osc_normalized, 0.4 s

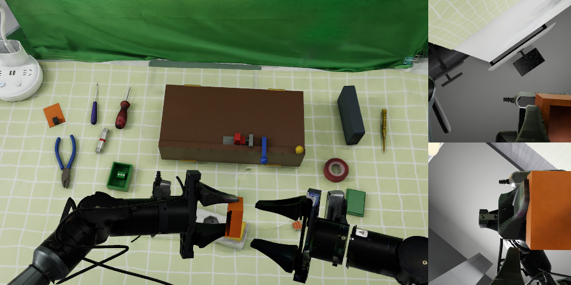R 200 -51 323, 23 95 -22, -77 4 -63, 58. L 227 -3 283, 19 -94 -30, 78 -4 62, 46. Camera 11 9 1027, 42 3 -91, 7 -100 0

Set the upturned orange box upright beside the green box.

[-0.002, 0.002, 0.003, 0.000, 0.000, 0.000, -0.20, 0.000, 0.000, 0.000, 0.000, 0.000, 0.000, 0.23]
